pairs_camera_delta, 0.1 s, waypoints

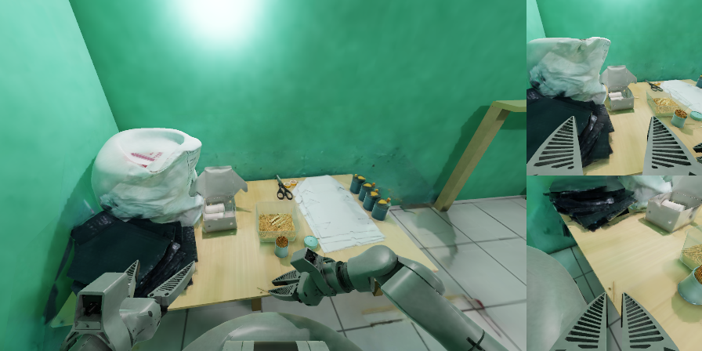R 36 341 647, -65 44 62, 39 -50 77, 23. L -230 212 494, 1 -19 98, 100 1 -1, 119. Base. Camera 678, 0 -84 -54

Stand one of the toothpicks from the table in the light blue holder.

R: position x=-3 y=+3 z=+4 rotation rx=+0.0 ry=-0.5 rz=-0.4 grip=-1 | L: position x=+0 y=+0 z=+0 grip=-1 | base forward=+0 left=+0 turn_left=+0.1
